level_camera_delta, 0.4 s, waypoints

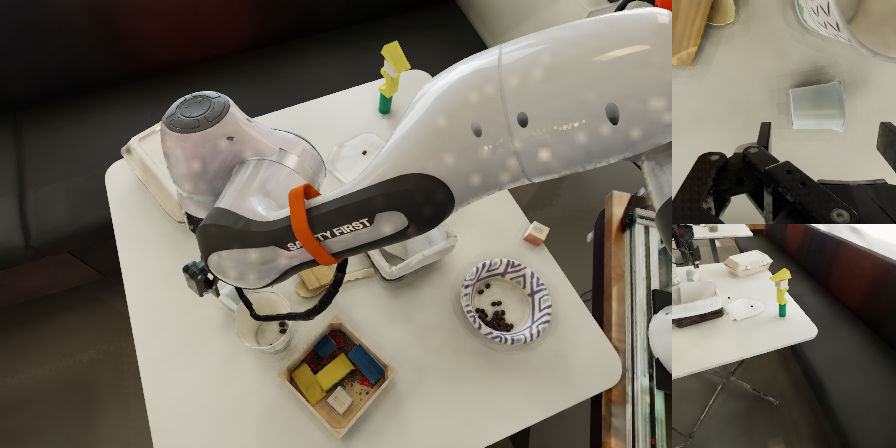R -179 674 242, -10 98 -16, -61 -18 -77, 78. Camera 755, -1 89 45, 100 1 0

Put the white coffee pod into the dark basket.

R492562489502495502501
